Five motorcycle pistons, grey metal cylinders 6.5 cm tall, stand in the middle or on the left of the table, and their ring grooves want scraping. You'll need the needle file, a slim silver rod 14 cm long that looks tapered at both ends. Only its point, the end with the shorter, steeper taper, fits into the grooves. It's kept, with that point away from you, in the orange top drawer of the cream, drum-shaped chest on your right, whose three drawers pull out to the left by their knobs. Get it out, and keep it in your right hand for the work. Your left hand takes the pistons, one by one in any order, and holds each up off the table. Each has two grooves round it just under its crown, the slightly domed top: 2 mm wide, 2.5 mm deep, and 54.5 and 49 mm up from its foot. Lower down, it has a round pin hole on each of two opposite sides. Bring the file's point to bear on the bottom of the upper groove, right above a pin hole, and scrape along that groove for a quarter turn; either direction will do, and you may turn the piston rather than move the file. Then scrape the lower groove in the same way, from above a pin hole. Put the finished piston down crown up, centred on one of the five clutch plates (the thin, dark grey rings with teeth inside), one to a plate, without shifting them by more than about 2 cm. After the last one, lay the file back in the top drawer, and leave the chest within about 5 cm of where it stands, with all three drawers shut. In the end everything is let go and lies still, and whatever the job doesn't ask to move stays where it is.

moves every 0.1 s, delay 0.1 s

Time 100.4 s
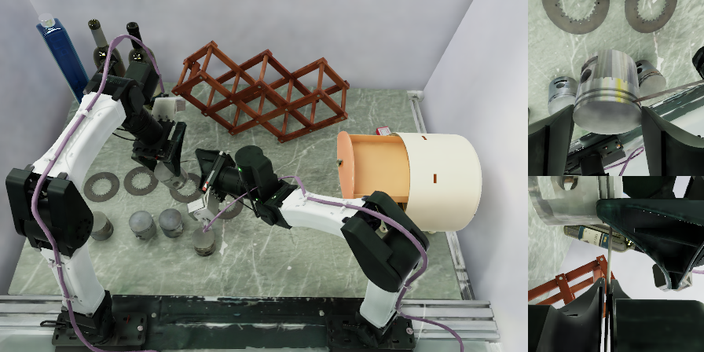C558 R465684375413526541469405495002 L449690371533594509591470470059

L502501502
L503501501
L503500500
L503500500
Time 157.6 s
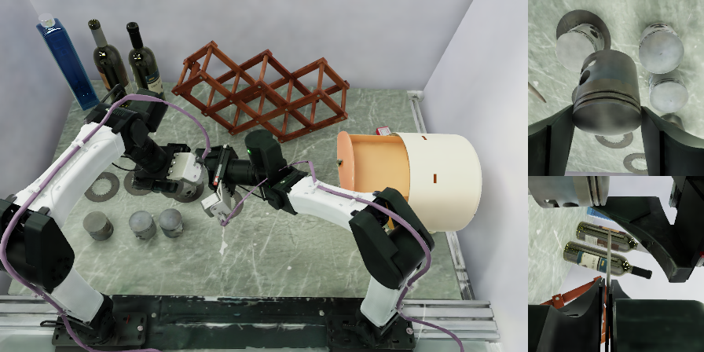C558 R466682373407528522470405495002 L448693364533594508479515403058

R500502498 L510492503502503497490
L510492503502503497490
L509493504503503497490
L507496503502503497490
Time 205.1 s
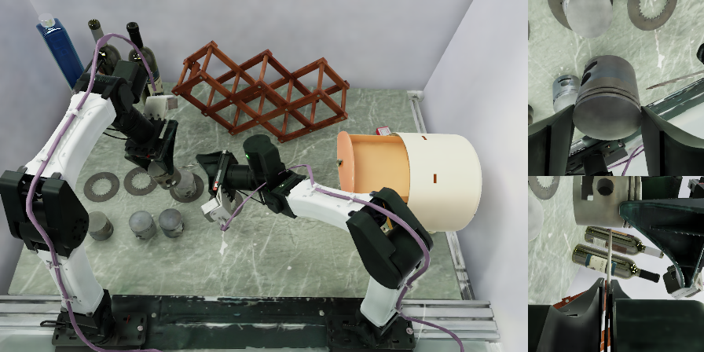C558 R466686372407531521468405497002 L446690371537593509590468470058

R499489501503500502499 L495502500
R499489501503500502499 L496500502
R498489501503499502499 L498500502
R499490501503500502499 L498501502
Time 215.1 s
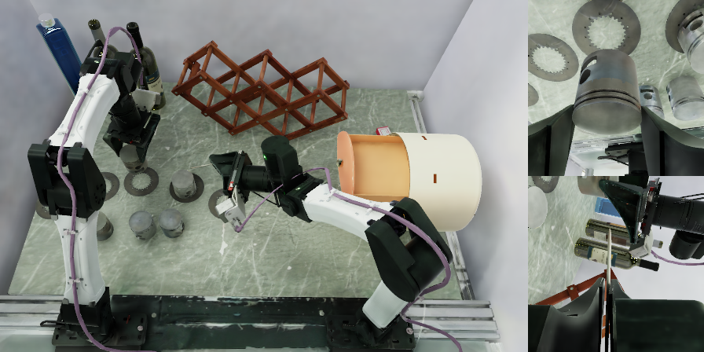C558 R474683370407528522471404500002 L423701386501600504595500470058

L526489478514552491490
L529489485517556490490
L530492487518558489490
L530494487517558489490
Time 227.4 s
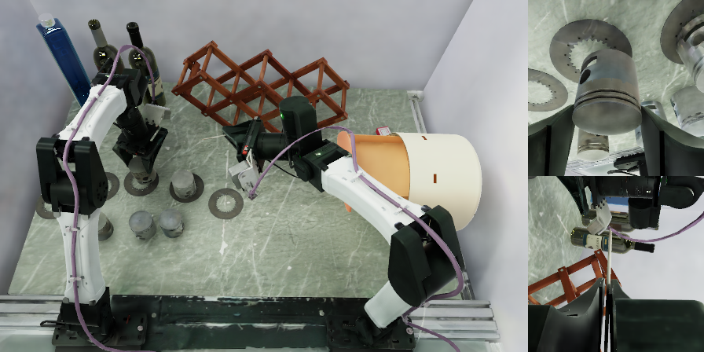C558 R482664378407530521473405514002 L425715388508600499593492463058

R500495502 L482509498500502510490
L482507494498502510490
L482507492497502510490
L482507490496502510490
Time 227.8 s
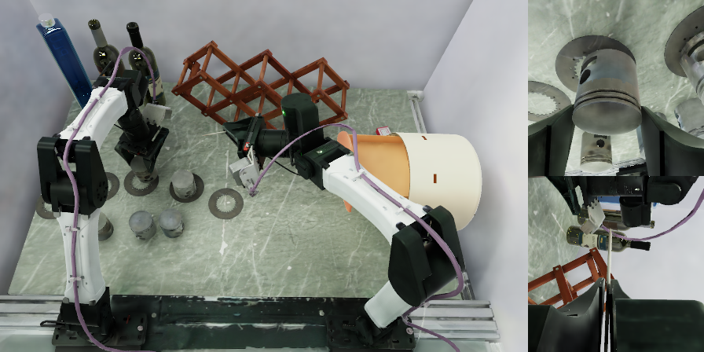C558 R482663378407529521474404513002 L425717390508600502592493462058

L484505491497502509490
L487503494498501507490
L491500497499501505490
L494498499500500504490
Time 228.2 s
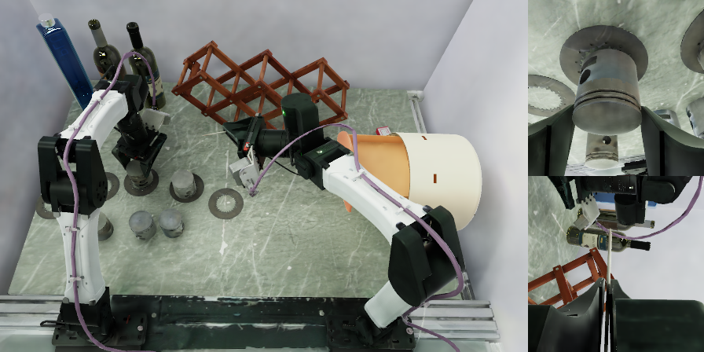C558 R482663378407529521474404513002 L422719388502600499592497461058

L497498500
L500498500
L501498500
L502498500
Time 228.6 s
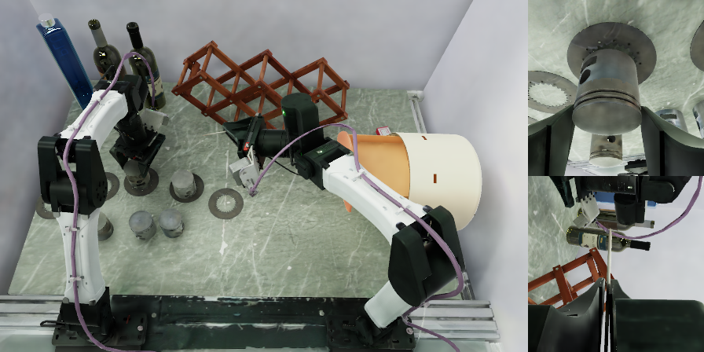C558 R482663378407528521474404513002 L421719388500600499592500461058

L502498500
L502498500
L502498500
L502498500
L501498500
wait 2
L501500502
L502503503
L502505503
L502506503
L502508503
L501510503
L501510503
L501510502
L501510501499500500515
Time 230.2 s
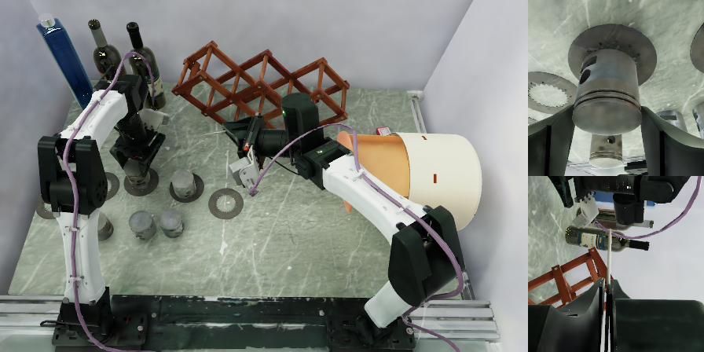C558 R482662378406528521474404513002 L421719389500600500592500461058

L501510500499500500515
L501509500499500500515
L501509500
L501509500
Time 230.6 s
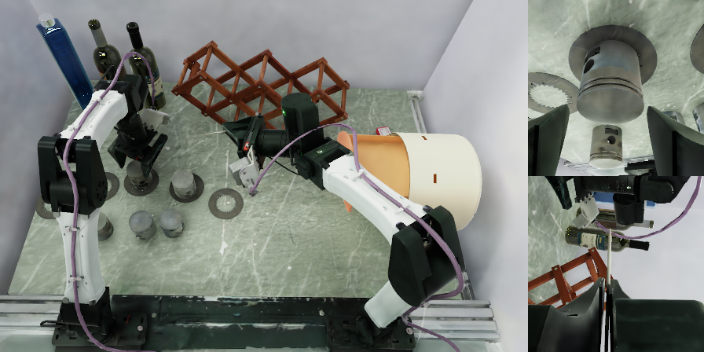C558 R482662378406528521474404513002 L421719389500600500592500461071

L501509500
L501507500
L501506500
L501505500
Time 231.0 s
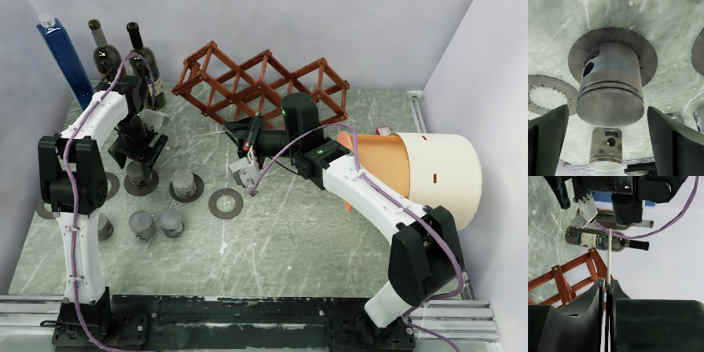C558 R482662378406528521474404513002 L421720389500600500592500461072

L501505499
L501504498
L501503498
hold
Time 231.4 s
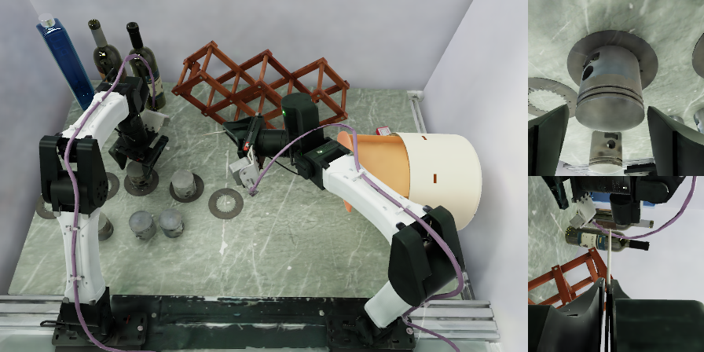C558 R482662378406528521474404513002 L421721389500600500592500461072

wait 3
R506500487499500500499 L500488500
R512500473498501501499 L500476500
R522501453496501501499 L502466500500500500506
R531501436494502501499 L505459500500500499506
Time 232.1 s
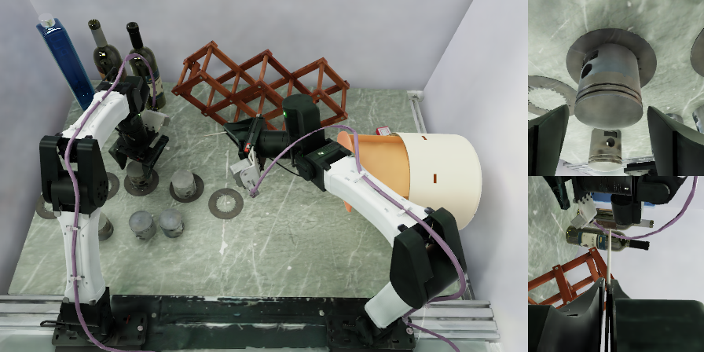C558 R484663376407528522474404514002 L421719389500600500592500461072

R527499439494502502499 L515467494499500500505
R521503448493501501499 L524477488
R513514470492501499499 L542487481497500500500
R507525486490502497499 L556490480
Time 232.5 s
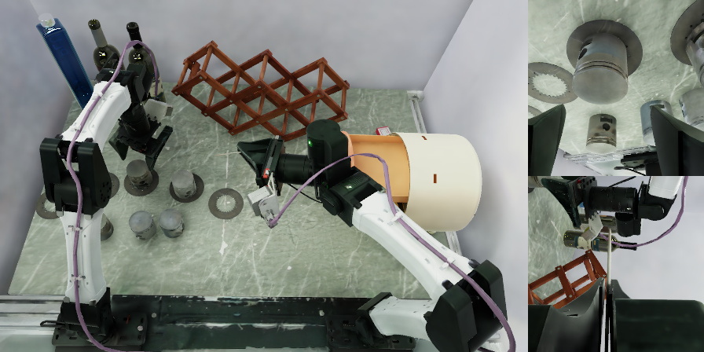C558 R491656359405523522479403511002 L426711389500600501592501461078

R503527493490501496499 L562491481
R502525494491501496499 L562490481
R502523494492500496499 L547490484500496499500
R502523494493500497499 L533490489500495499500
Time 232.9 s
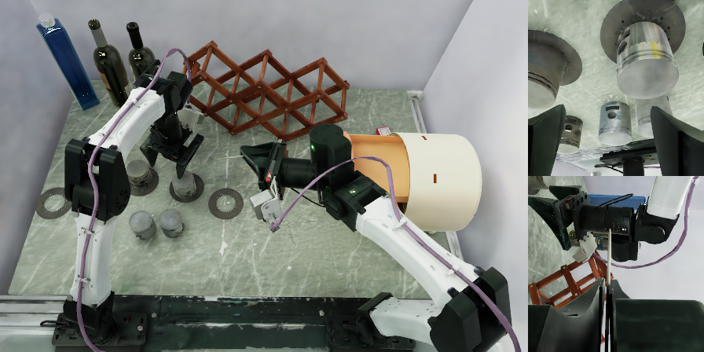C558 R492657358406524523479403514002 L446711384499600499590501457078

R502520494494500497499 L516490495501495499500
R501514496496500498499 L506491500501496499500
R500503497 L501494500500497499500
R500497499 L499494501
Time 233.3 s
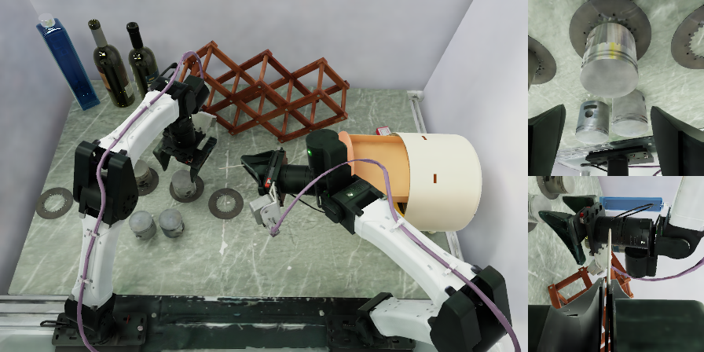C558 R493663357407529522476405520002 L453711381499600500591501459078

R500497500 L499494501
R501497500 L499494501
R501497500 L500494501
R501497500 L499496500
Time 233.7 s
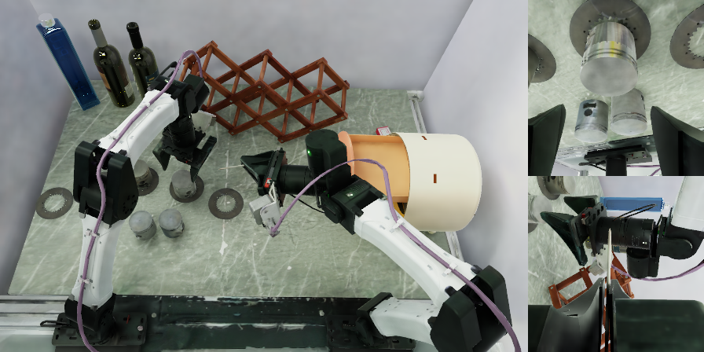C558 R493663357407529521476405521002 L453710381499600500592501460078

R501497500 L499498500
R500498500
hold
hold
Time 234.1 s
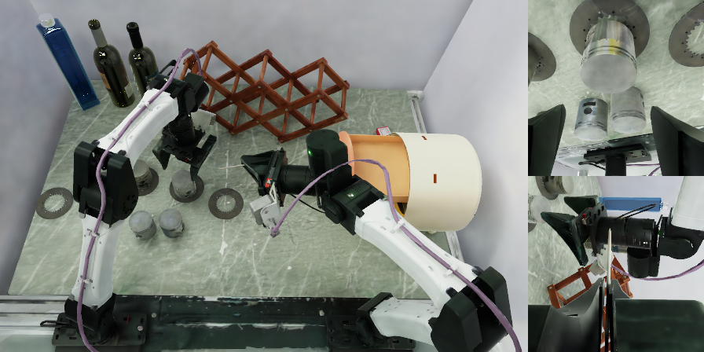C558 R493662356407528522476405520002 L453709381500600500592500461078

hold
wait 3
L501509500500500500494
L500517501500500500494
L500526500
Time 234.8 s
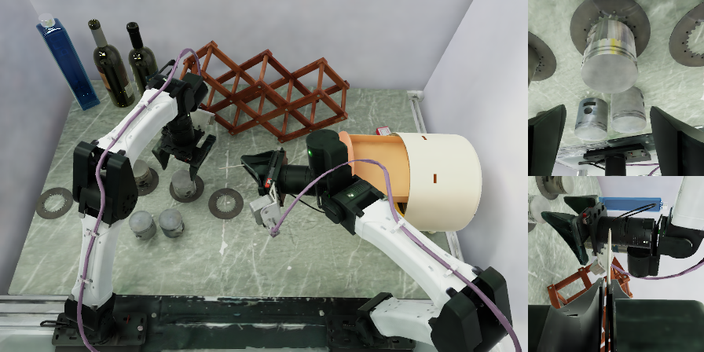C558 R493662356407528522476405520002 L453709381500600499592500461075

L500530501
L501528504
L502526506503500499500
L502518507503500499500
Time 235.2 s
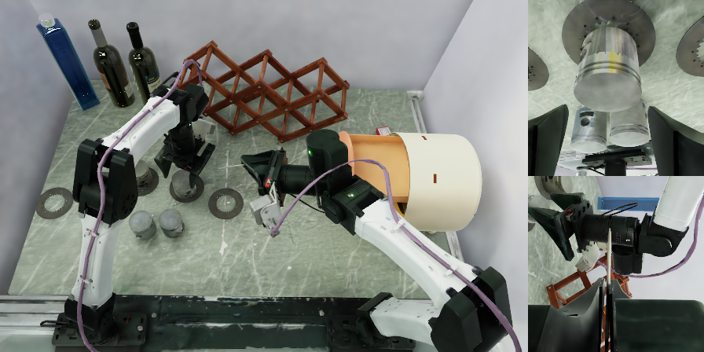C558 R493662356406528522476405520002 L452717380499600497592500461073

L502512505
L501506504
L500505502
L500505501
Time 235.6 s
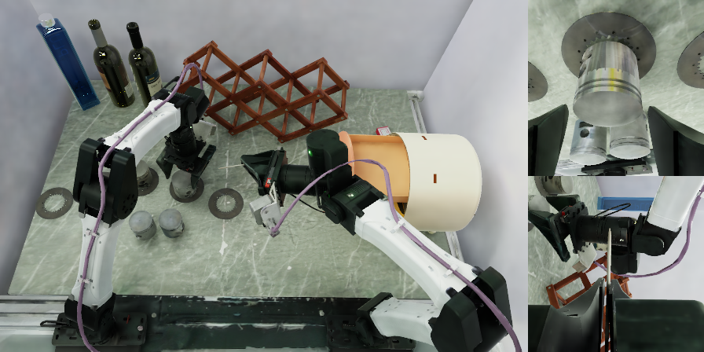C558 R493662356406528522476405520002 L453720381500600499592500461073

L500505500
L499504500
L499503500
hold
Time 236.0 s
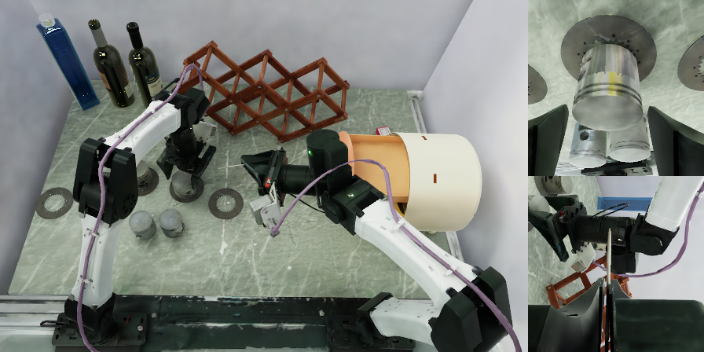C558 R493662356406528522476405520002 L453721381500600499592500461073

hold
hold
hold
hold
L500500499500500501460
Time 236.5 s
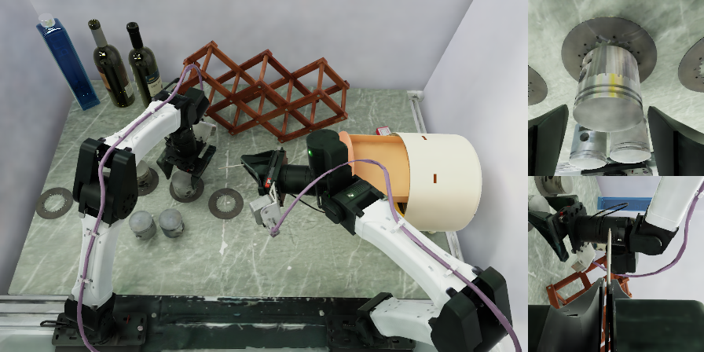C558 R493662356406528522476405520002 L453721382500600499592500461073

L500500499500500500460
L500500499500500500460
L499500500500500501460
L499500500500500501460
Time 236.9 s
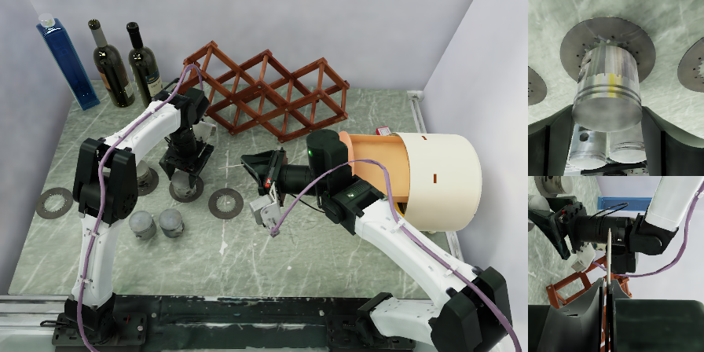C558 R493662356406528522476405520002 L453721381500600499592500461059

L499500500500500501460
L500497502
L501495504
L502498505
L503500507
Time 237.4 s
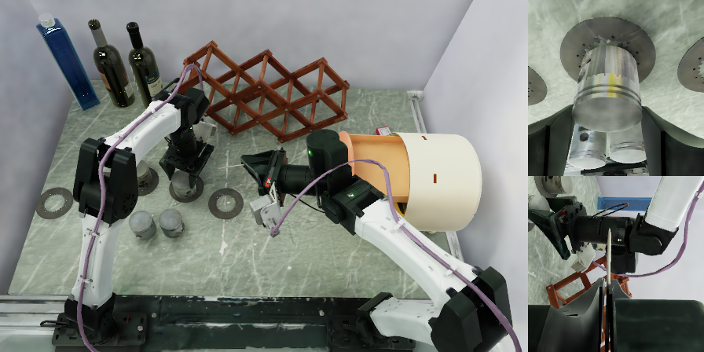C558 R493662356406528522476405520002 L453721382500600499592500461059

L502500506
L502500506
L502500506501501500514
L502500506501501500514
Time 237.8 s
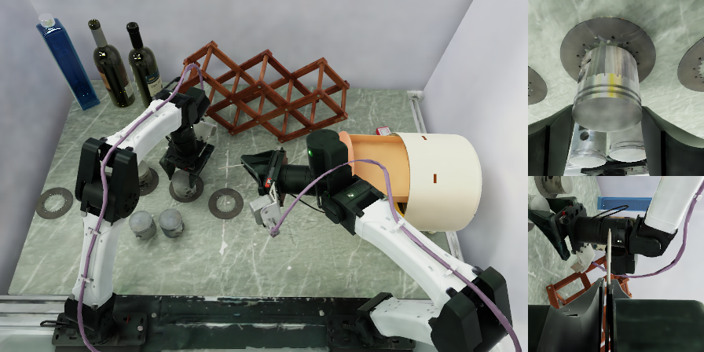C558 R493662356406528522476405520002 L453721382500600498592500461059

L502500506502500500514
L502498504
L502494504
L502494503
